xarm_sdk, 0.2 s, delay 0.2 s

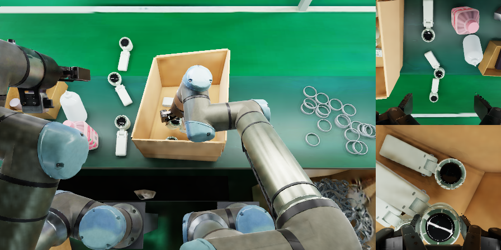R 374 24 113, 2 27 -96, -27 93 25, 60. L 376 290 407, 48 2 -88, -1 100 2, 87. Camera 27 -27 920, 38 0 -93, 0 -100 0
right.set_servo_cartesian([374.4, 23.6, 113.3, 165.4, 5.3, -164.9])
right.set_gripper_position(581)
left.set_servo_cartesian([376.1, 289.8, 407.5, 178.7, 28.5, -179.8])
left.set_gripper_position(847)

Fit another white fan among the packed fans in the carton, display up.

right.set_servo_cartesian([366.2, 17.2, 75.6, 165.3, 4.9, -161.4])
right.set_gripper_position(192)
